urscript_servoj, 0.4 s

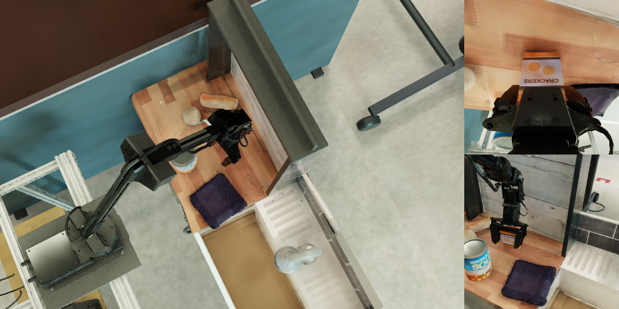R joints 9 37 -4 2 75 -2, 340 56 144, -35 -6 -93, 17 -99 -1, 48. Camera 222 -214 1353, 11 20 -97, 88 -47 1
servoj([0.1589, 0.6504, -0.0692, 0.0280, 1.3010, -0.0398])
rq_move(6)

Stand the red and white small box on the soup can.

servoj([0.1574, 0.6201, -0.0445, 0.0286, 1.2741, -0.0414])
rq_move(0)
